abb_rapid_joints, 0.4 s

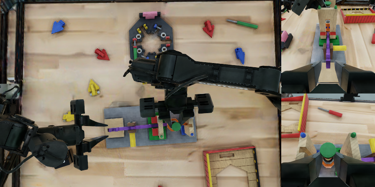R joints -11 123 100 -81 -43 69, -45 -77 129, -71 -5 -70, -7 100 0, 19. L joints -21 72 26 8 -21 165, -65 125 118, 6 -82 -57, -100 -7 -1, 26. Camera 3 -4 870, 5 3 -100, 0 -100 -3
T_ROB_R: MoveAbsJ [-11.4,123.3,100.2,-81.4,-42.9,68.9], vmax, fine, tool0;
T_ROB_R: g_MoveTo 18.9;
T_ROB_L: MoveAbsJ [-21.3,72.3,26.3,7.6,-20.6,165.3], vmax, fine, tool0;
T_ROB_L: g_MoveTo 26.3;

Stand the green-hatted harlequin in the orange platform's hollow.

T_ROB_R: MoveAbsJ [-11.5,123.7,99.1,-80.2,-42.7,68.5], vmax, fine, tool0;
T_ROB_R: g_MoveTo 0.0;
T_ROB_L: g_MoveTo 26.6;
